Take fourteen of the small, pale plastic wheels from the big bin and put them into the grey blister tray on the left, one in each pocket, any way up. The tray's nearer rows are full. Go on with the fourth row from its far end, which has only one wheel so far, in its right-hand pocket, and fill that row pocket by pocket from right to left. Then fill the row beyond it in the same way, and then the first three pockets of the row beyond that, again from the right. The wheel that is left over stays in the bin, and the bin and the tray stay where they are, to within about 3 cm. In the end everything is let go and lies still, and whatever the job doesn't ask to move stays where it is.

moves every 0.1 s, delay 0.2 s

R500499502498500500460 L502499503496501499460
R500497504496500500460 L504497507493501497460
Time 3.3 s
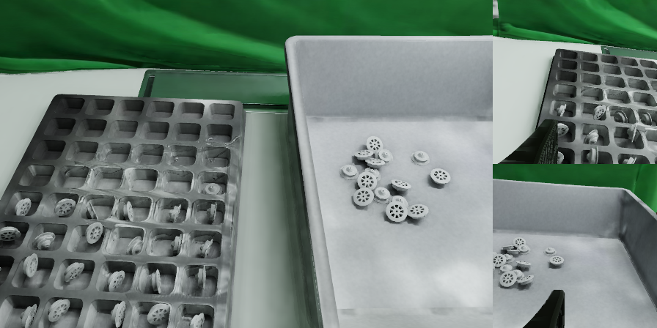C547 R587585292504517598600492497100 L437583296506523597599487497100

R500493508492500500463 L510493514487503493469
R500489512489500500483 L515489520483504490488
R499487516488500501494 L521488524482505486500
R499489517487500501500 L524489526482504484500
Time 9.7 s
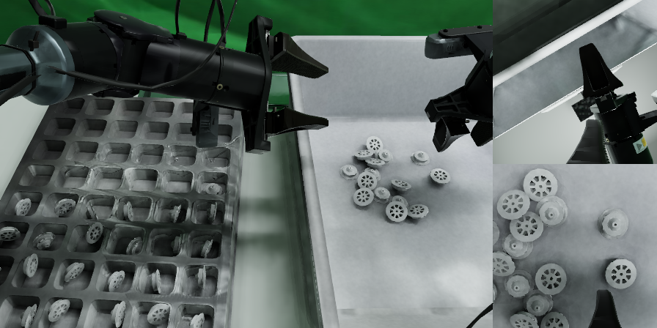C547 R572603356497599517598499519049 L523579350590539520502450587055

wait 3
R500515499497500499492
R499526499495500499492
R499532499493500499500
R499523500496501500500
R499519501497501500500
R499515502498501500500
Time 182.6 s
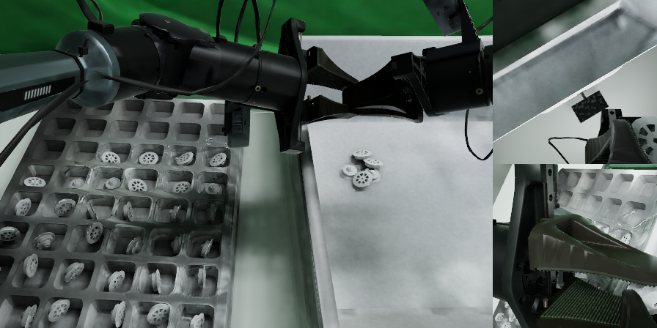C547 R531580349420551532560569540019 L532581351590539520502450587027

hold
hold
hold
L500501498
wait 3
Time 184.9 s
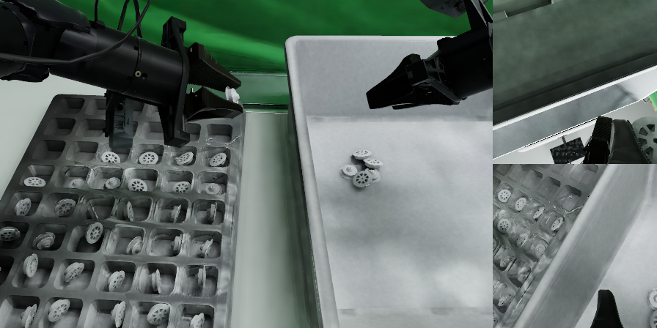C547 R543586357436571530573544552047 L497583353578556528492465593027

R505520502500492486500 L456505512492491508490
R505521502500492486500 L455505513492490508490
R506521501499492486500 L456507513492490509490
R506521501499492486500 L456510513491490509490
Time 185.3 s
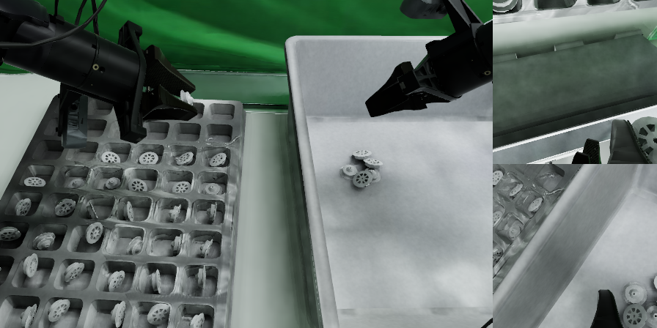C547 R545590360444578527574532559047 L483587356570565529486473595027

R506521502499492485500 L455514513490489509490
R505521502499493486500 L457515513490490508490
R505522501499493486500 L457516513490489508490
R505522501499493485500 L457517513490489509490
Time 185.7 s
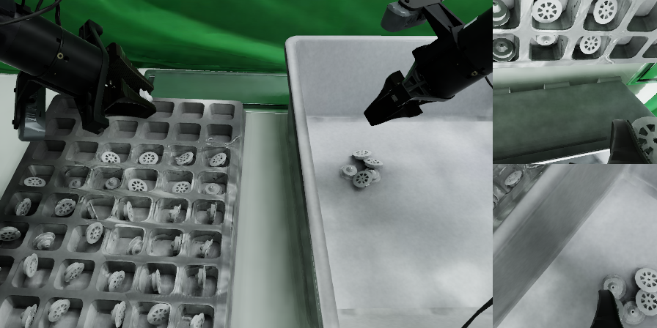C547 R546595362454585524572521566047 L469590359560574529478480596027

R505522501499493486500 L458517512491489509490
R505523501498493486500 L458520511491489508490
R504523501498493486500 L460521511491489507490
R504522501498493487500 L463521510491490507490
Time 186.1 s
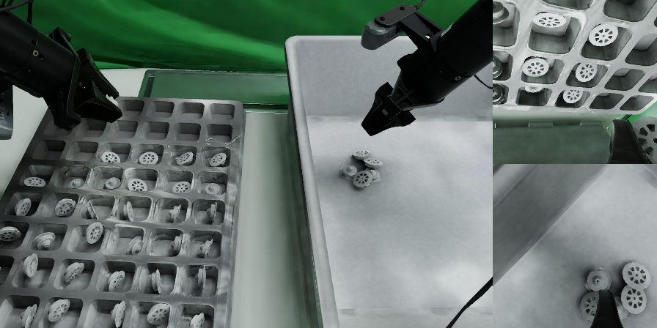C547 R546600363464591521569510572047 L457595363550582527470487595027

R504518500498495489500 L471516508493492505490
R504517499498496491500 L477515506494493504490
R503516499498497492500 L482514506495494503490
R503515499498497493500 L485514506495495503490
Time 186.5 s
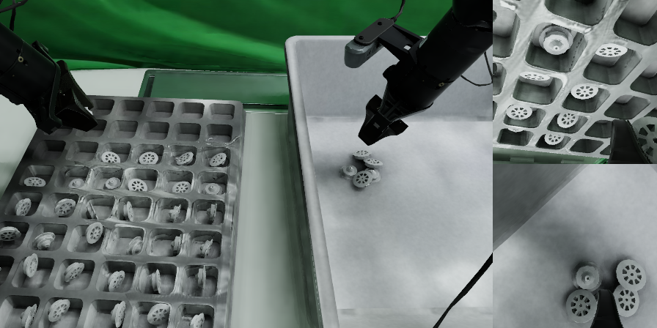C547 R546605364474595519565503576047 L447602365542588523463493593027

R502514498498497494500 L486512505496496503490
R503513498498498494500 L487510504497496502490
R503511497498498495500 L489506504498496502490
R503511497498499496500 L491506504498497501490
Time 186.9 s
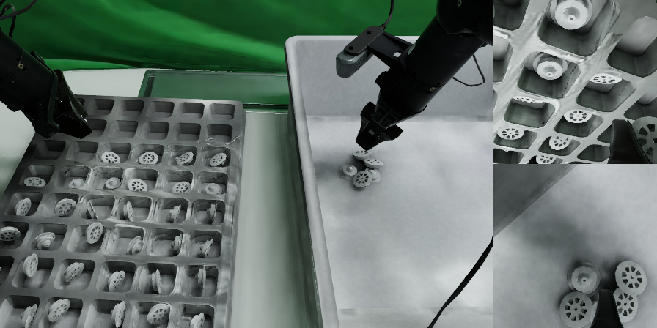C547 R546608365478596518563500578047 L444606366539590520460497592027

R502512497497499497500 L492507504498497501490
R502513498497499498500 L492508504498497501490
R502513498497499498500 L492508503498497501490
R502510497498499498500 L492505503498498501490
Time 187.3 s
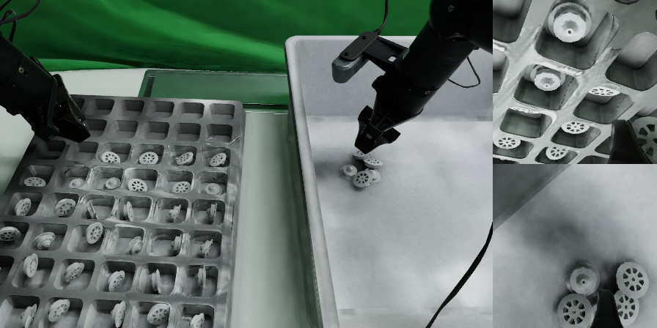C547 R546610365480597517562499579047 L443609366538590519459498591027

R502508497498499498500 L493502504
R503506497 L493501504
R503506497 L494500503
R503506496 L494500503
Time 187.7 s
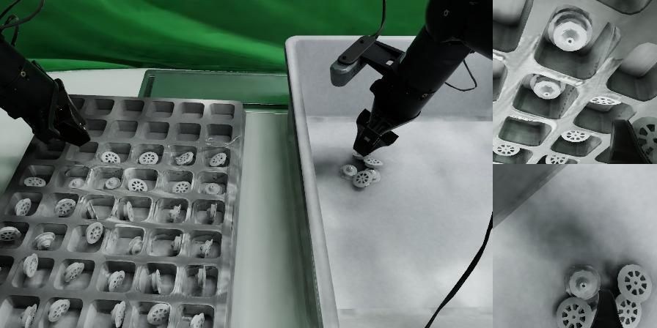C547 R546612365480597516562500579047 L443610366538591518459499591027

R503506496 L494500503
R503506496 L494500503
R502506496 L494500503
R502506496 L494501503
R502505496 L495500502
R502505496 L497500501
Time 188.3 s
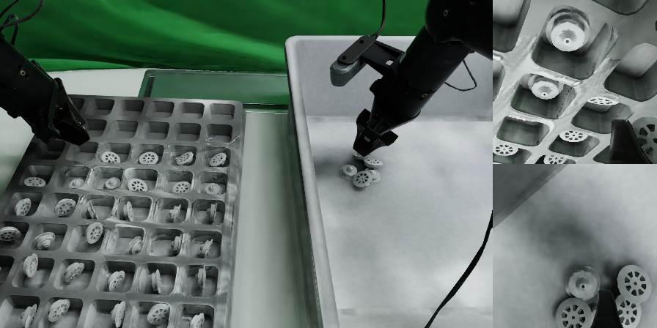C547 R546612366480597516562500579047 L442610366538591518458500591027

R502505496 L498500500
R502505496 L498500501
R502505496 L498500501
R502505497 L498500501
R502504498 L498500501
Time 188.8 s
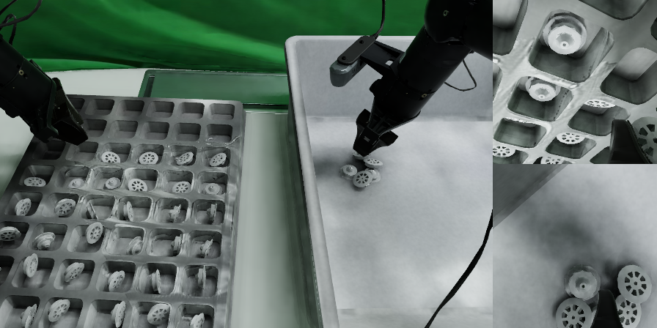C547 R546612365481597516562499579047 L442610366537591518458500591027

R501503498 L498500501
R501502499
R501502499
R501502499
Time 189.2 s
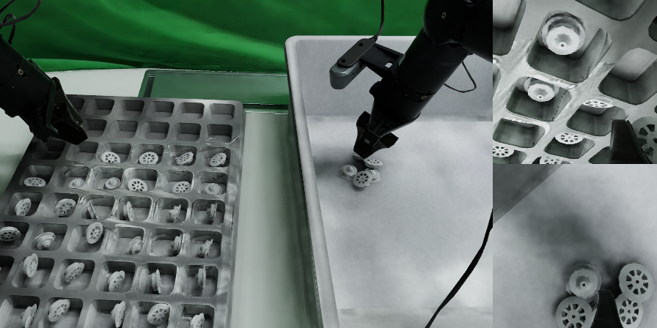C547 R546613365481597515562499579047 L441610367537591518458500591027

R501502499
R501502499
R501502499
R501502499
R501502499
R501501499
R501502499
R500507500498506500486 L500505500
R499512501497511501486 L500509500
R499514502497514502493 L500512500
R498513503498512502500 L500513499
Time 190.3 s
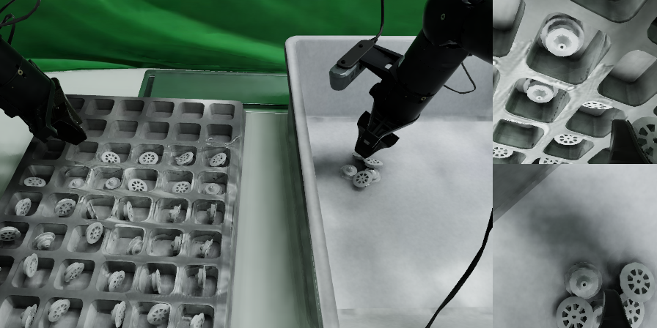C547 R546614365482597515563500577038 L441611367537591518457500590027

R498511504499510502500 L500512500
R497509505501506501500 L500511501
R497509505501504501500 L500510502
R497509505 L501510501
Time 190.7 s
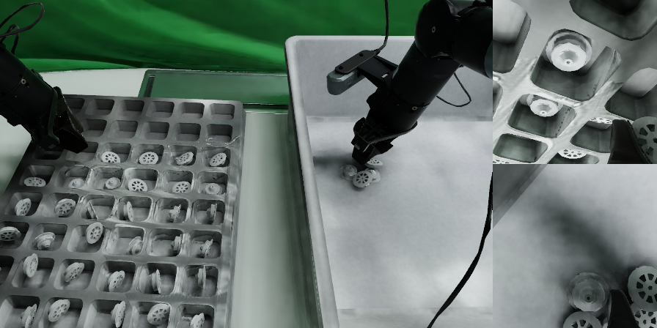C547 R546618365482598513572504569034 L441614366537592516457501590027

R498508505 L501509501
R498505504 L502506501
R499502504 L502504502
R499500503 L502502502
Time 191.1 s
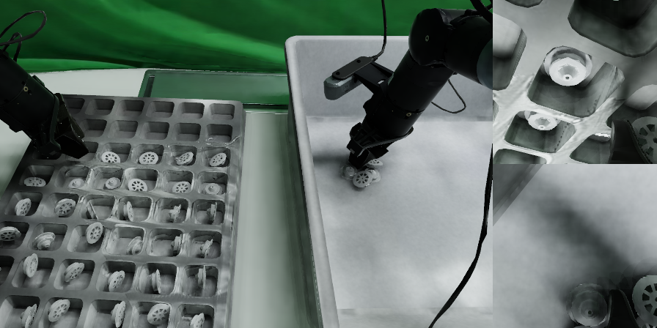C547 R546621365483598513573504568034 L441617365536592516458501591027

R499500503 L502502502
R499500503 L502501502
R499499504 L502501502
R499499504 L502501502
R499499503 L502501502
R499499503 L502501502
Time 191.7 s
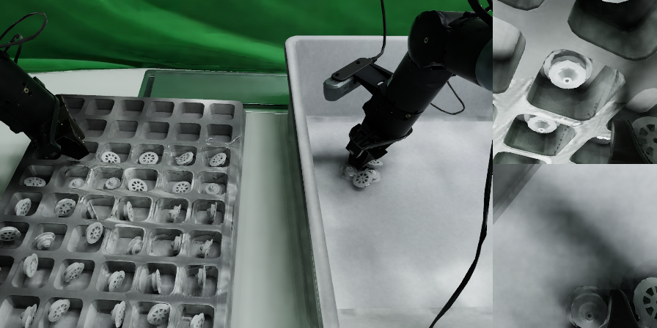C547 R546621365483598513573504568034 L441617365536592516458501591027

R499499503 L502501501
R499499503
R499499503
R499500503
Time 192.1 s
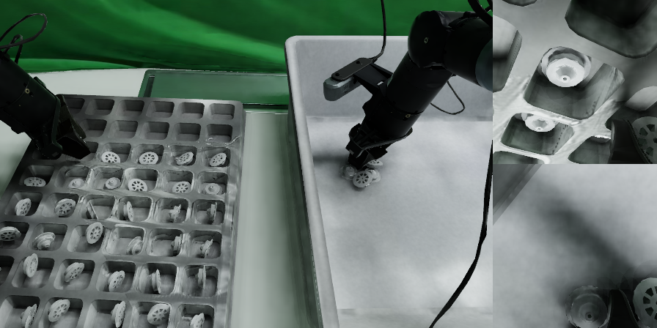C547 R546621365483598513574504568034 L441617366537591517457501590027

R499499502
hold
hold
hold
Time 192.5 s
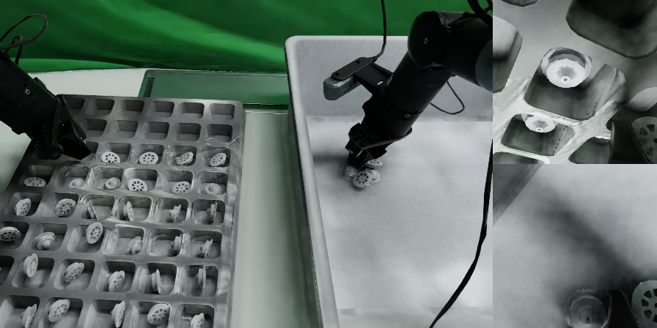C547 R546621366482597514574504567034 L441617366537591517457501590027

R499499502501500500473 L500500500500500500514
R499499502501500500473 L500501500500500500511
R499499502500500500482 L500500500500500500508
R500499501500500500482
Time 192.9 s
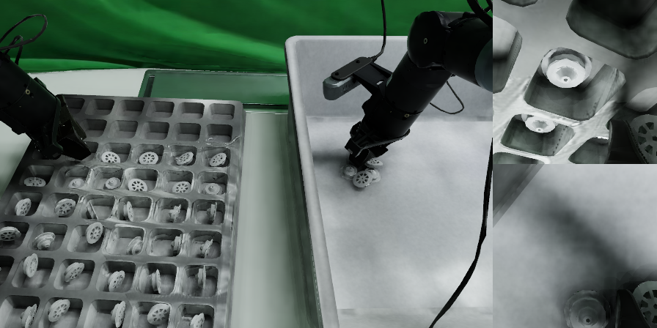C547 R545621366482597514574504567026 L441617366537591517457501590033

R500499501500500500482
hold
hold
hold
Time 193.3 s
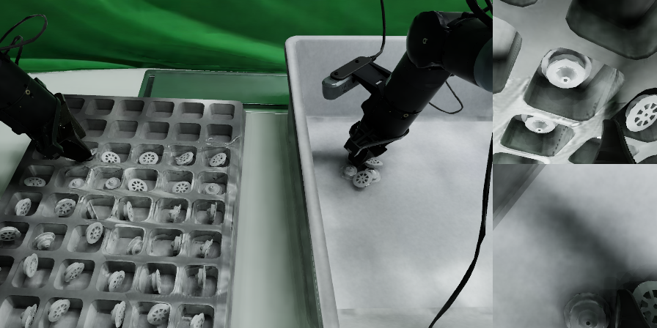C547 R545621366482597514574504567026 L441618366537591517457501590037

R501490499501500501490 L503490500503500499517
R503480497502501502490 L505479499505501499517
R502469493502503509490 L519463496510503495508
R501460490502506515490 L531451494514506492500
R500463490501507517490 L539454493514508491500
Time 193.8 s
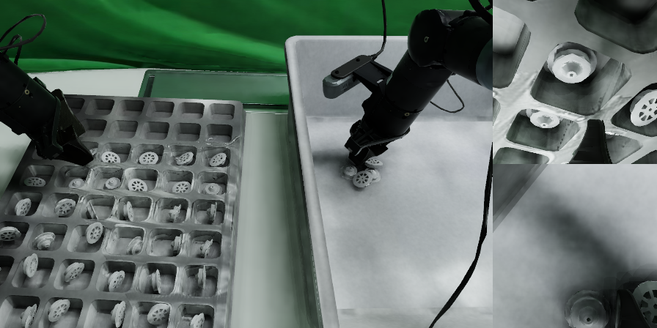C547 R545619366481597515574504567026 L442615365538590518458500591053

R499468492501507516490 L543462492513508491500
R497473493501506515490 L541470492511508491500
R496476492501505514490 L541474491510508491500
R496476492501505514490 L541475491510508491500
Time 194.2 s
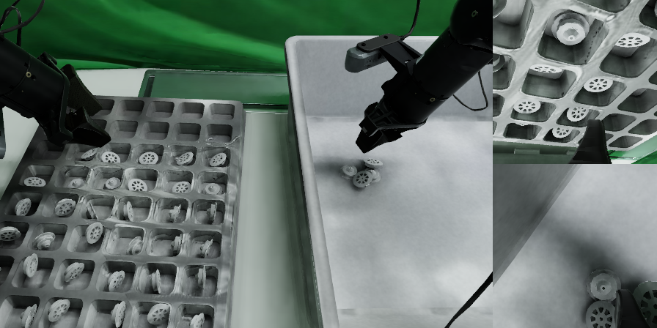C547 R545609362467593516578516561026 L453603362549583527464491593053

R496476493502506514490 L542476491511508491500
R496476493502506514490 L543477490511507490500
R495477492501506515490 L543479490510507490500
R495478492501506514490 L542479490510507490500
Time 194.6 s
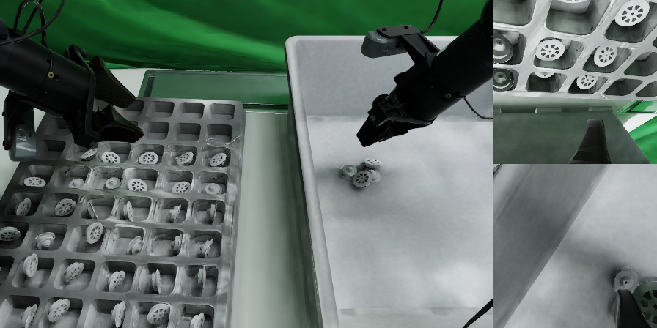C547 R543604359455588518578528556026 L466597359560575530470486594053

R494478492501506514490 L543480490510507491500
R494477492501506514490 L544480490510507491500
R494478492501506514490 L544480490510507491500
R494477491501506514490 L544481491509506491500
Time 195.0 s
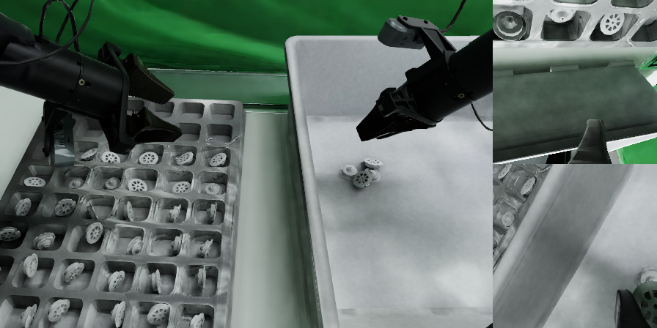C547 R541598356444580521577540550026 L480592356570565531476480595053

R493477491501506514490 L544481491509506492500
R492477491502506514490 L543481491509506492500
R490476492502506514490 L543482492509506492500
R489475493502506514490 L544483493509506492500
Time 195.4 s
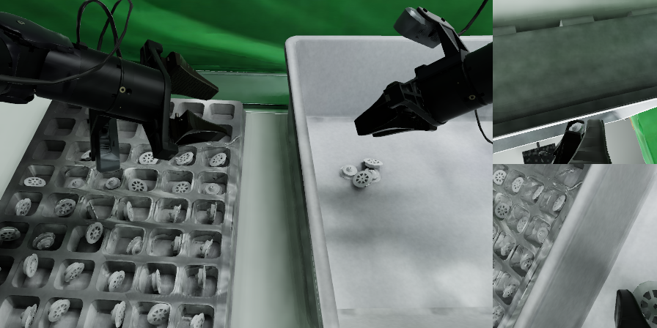C547 R539593353435572524573552545026 L494588353577555531480474594053

R488475493502506514490 L544484493508506493500
R487477495502505513490 L545488495508506493500
R487480498503503511490 L544490498507505494500
R487482499503502509490 L540491500507505495500
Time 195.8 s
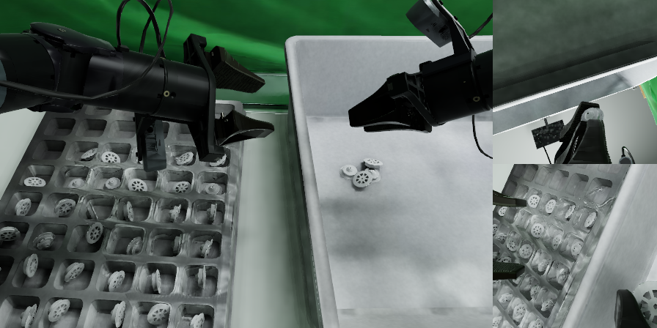C547 R535587350427562528568562540026 L508583350583546531484467593053

R490485499503501507490 L531491501505504496500
R491488499503501505490 L526493502505503497500
R492490500502500504490 L523494503504503497500
R493491500502500504490 L521495503504503497500
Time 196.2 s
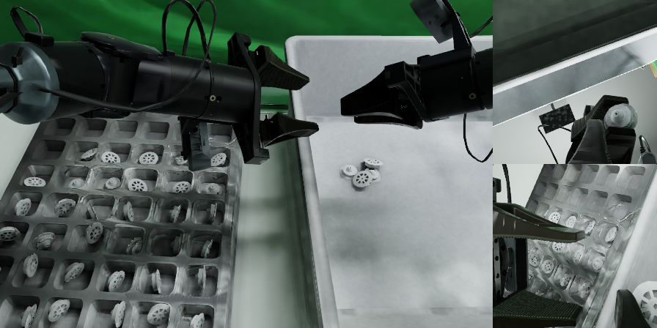C547 R532584351423555531563567538026 L520582350587540529486463592053

R494491500502500503490 L518495502503503498500
R495492500502500503490 L515495501503503498500
R496493500502500502490 L512495501502502499500
R497494501 L511496501
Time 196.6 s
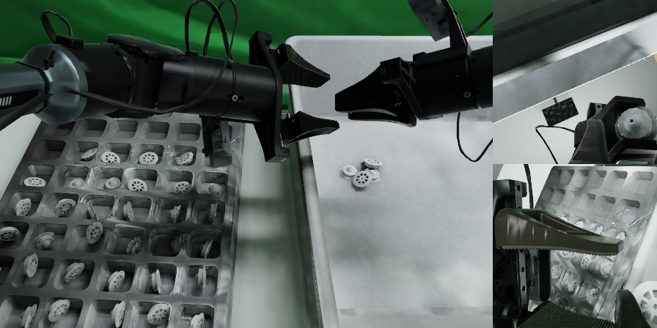C547 R530583351421553532562569538026 L526582351588537528488460591053

R498494501 L511496501502502499500
R499494500 L512496501502502499500
R499494500 L511497501502502499500
R499495500 L509496501
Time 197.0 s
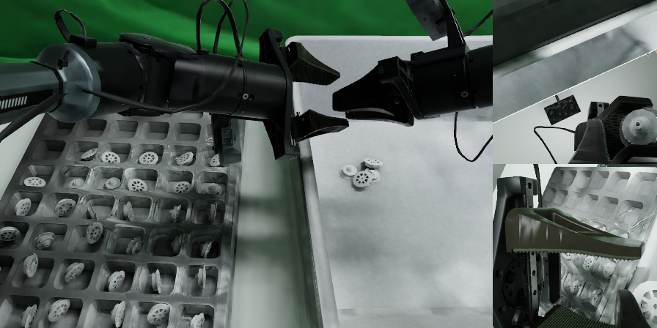C547 R529582351421552532561569538026 L528582351589537527489459591053

R499494500 L506497500
R499495500 L504496500
R499495500 L504496500
R499495500 L504496500
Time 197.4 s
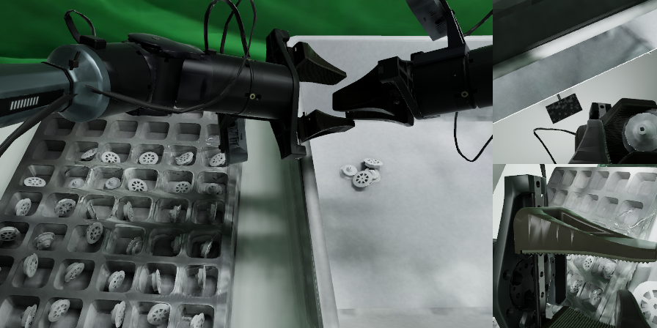C547 R529582351421552532561569538026 L530582351589536527490459591053

R499494500 L504496500
R499495500 L504496500
R499495500 L504496499
R499495500 L503497499
R499496500 L502498499
R500496500
R500496500
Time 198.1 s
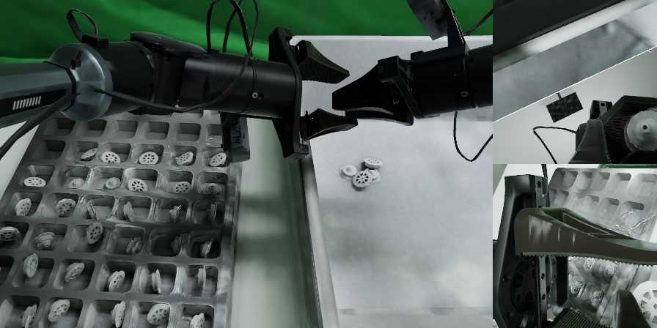C547 R529582351421552532561569539026 L531581351590536527490458590053

R500496500
R499496500
R500496500
R500496500
R500496500 L499501501
R500496500 L499503501
R500496500 L499502501
R500496500 L499502501
R499496499 L499502500
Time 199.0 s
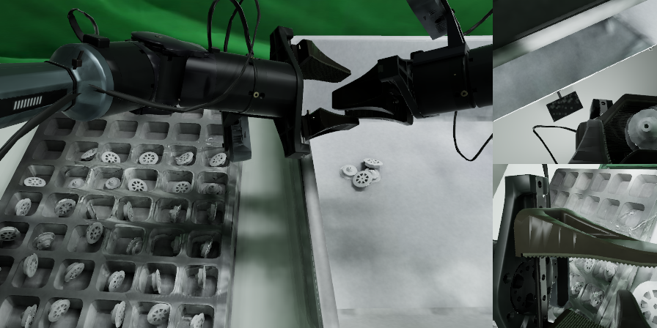C547 R529582351421552532561569539026 L531581351590535527490458590053

R499497499 L499502500
R500497500 L499502500
L499502500
L499502500
